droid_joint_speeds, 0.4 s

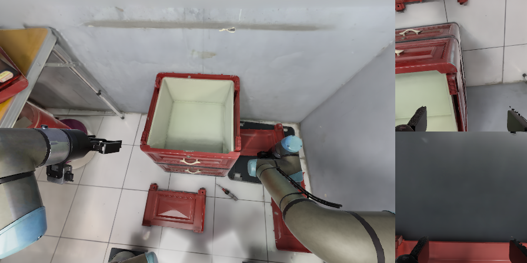R joints -86 -127 -109 -29 91 1, 603 -399 125, 8 2 -100, -6 100 2, 87. L joints -69 -69 -99 -80 78 28, 460 280 646, 42 -5 -91, 13 99 0, 88. Camera 296 -44 1135, 41 7 -91, 9 -100 -4

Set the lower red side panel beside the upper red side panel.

[-0.25, -0.37, 0.91, -0.64, -0.03, -0.22, 0.00, 0.00, 0.00, 0.00, 0.00, 0.00, 0.00, 0.00]
